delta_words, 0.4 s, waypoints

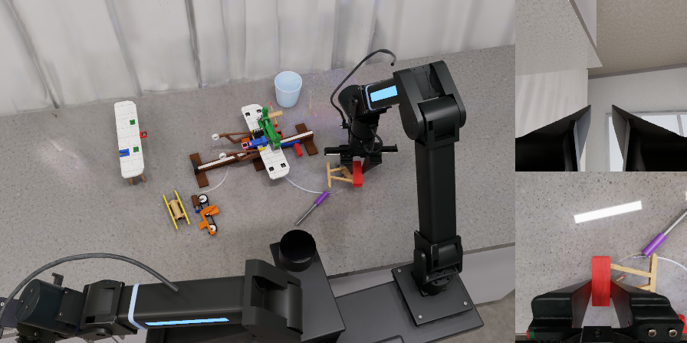R 248 1077 662, 5 99 -13, -100 5 1, 24. L -401 884 219, -76 65 2, -4 -1 -100, 22. Camera 1146, 0 85 52, 100 0 0

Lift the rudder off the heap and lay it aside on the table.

R right 114 up 5 away 3 tipnear 1 cw 7 tipright 2 close 24 L right 0 tipaway 0 close 1
